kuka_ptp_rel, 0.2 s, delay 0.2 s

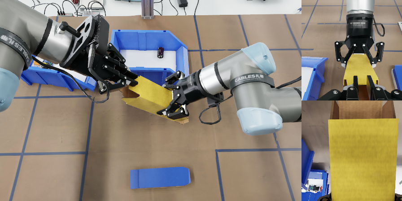R joints 93 -89 124 -128 -46 94, 427 -30 191, 0 70 -71, -100 0 0, 68. L joints -91 -82 -110 -77 46 88, 428 45 331, 1 -71 -70, -100 -1 0, 18. Camera 152 2 771, 44 -1 -90, -2 -100 0

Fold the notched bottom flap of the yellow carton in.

R: GRIP(49.6)
L: PTP_REL {A1 -0.16, A2 -0.46, A3 -1.26, A4 1.88, A5 0.00, A6 -0.22}
L: GRIP(17.5)
